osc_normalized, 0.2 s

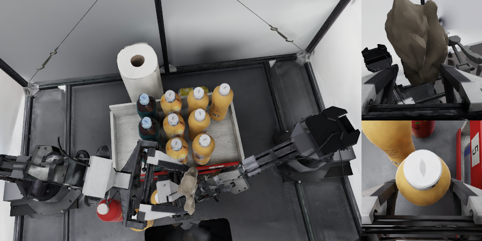R -104 60 143, -3 65 -76, 100 5 0, 69. L -129 -16 558, -26 -97 0, -96 26 -9, 57. Camera -180 -4 1062, 34 -2 -94, -12 -99 -2

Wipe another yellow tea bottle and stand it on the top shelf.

[0.004, 0.000, -0.001, 0.000, 0.000, 0.000, 0.15, 0.000, 0.000, 0.000, 0.000, 0.000, 0.000, 0.52]
